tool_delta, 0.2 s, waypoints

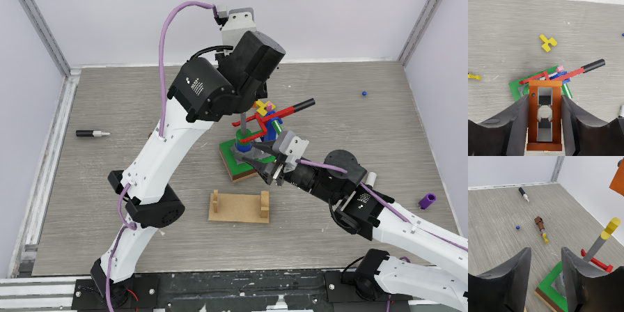R 31 669 405, -86 -4 51, 50 -26 83, 32. L 21 578 520, 9 50 86, 99 -14 -2, 32. Camera 959, -1 86 51, 100 1 0

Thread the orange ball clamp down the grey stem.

R500500500500500500501 L497499503502499501489
